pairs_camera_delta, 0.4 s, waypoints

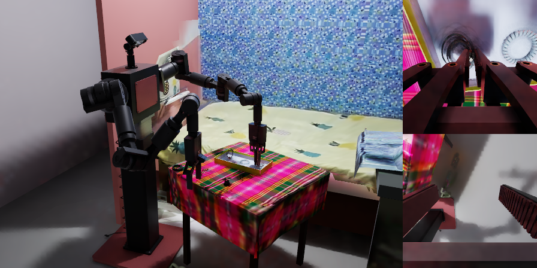R -29 209 1498, 2 94 34, -35 32 -88, 86. L 306 155 1969, 4 95 30, -72 -18 67, 8. Camera 847, 0 -94 -34

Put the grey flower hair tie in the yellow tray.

R: position x=+0 y=+0 z=+0 rotation rx=+0.0 ry=-0.1 rz=+0.0 | L: position x=+0 y=+4 z=+2 rotation rx=+0.2 ry=+0.2 rz=+0.2 grip=-4
